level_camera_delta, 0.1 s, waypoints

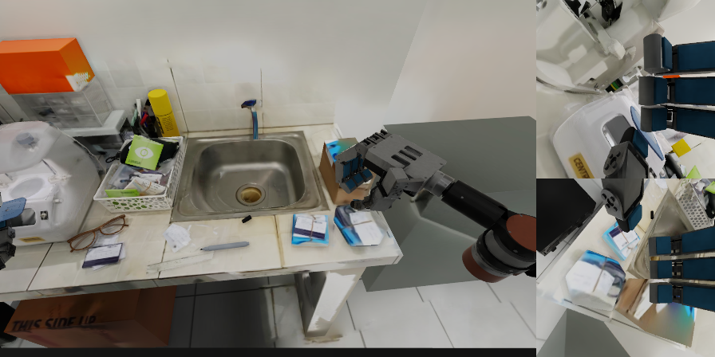R 190 447 381, -19 98 1, 10 3 -99, 22, tips -99 -67 135, -92 -101 129, -68 -119 127, -41 -132 121. L -607 463 344, -46 44 77, -8 -89 46, 0, tips -99 77 128, -79 83 109, -49 89 92, -24 103 80. Base. Head 0 46. Camera 605, 0 72 70, 100 0 0

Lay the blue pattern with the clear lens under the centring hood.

R500500500500501501502t500499499i501501499m501501499r501501499 L499501510499500499500t499500500i500500501m500500501r500500500 B500500501 E500499
